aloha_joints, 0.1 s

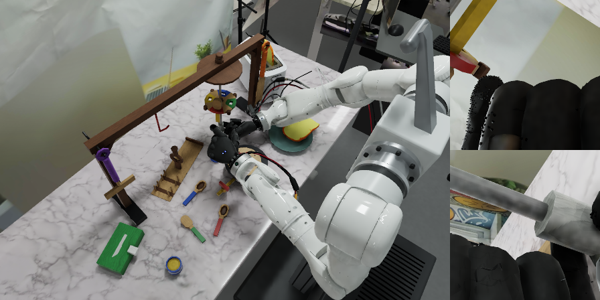R joints -45 -63 3 -42 -138 42 -23, 577 -104 50, 87 11 -48, 5 -99 -13, 20, tips 22 -138 206, 32 -152 190, 12 -122 113, 25 -126 115, 25 -115 98. L joints 101 -94 -71 -101 61 6 6, 476 -5 185, 38 -89 -23, 92 40 0, 43, tips -22 140 194, -11 187 199, -8 130 109, -4 126 98, 9 126 85. Camera 41 551 1052, 36 -46 -81, -79 -61 0
[1.768, -1.640, -1.248, -1.760, 1.067, 0.106, 0.105, 0.46, -0.022, 0.140, 0.194, -0.011, 0.187, 0.199, -0.008, 0.130, 0.109, -0.004, 0.126, 0.098, 0.009, 0.126, 0.085, -0.792, -1.105, 0.056, -0.740, -2.402, 0.734, -0.408, 0.22, 0.022, -0.138, 0.206, 0.032, -0.152, 0.190, 0.012, -0.122, 0.113, 0.025, -0.126, 0.115, 0.025, -0.115, 0.098]

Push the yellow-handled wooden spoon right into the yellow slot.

[1.743, -1.657, -1.248, -1.729, 1.053, 0.091, 0.127, 0.50, -0.022, 0.140, 0.194, -0.011, 0.187, 0.199, -0.009, 0.130, 0.109, -0.004, 0.126, 0.098, 0.009, 0.126, 0.085, -0.792, -1.105, 0.056, -0.740, -2.402, 0.734, -0.408, 0.00, 0.021, -0.138, 0.206, 0.032, -0.152, 0.190, 0.012, -0.122, 0.113, 0.025, -0.126, 0.115, 0.025, -0.115, 0.098]
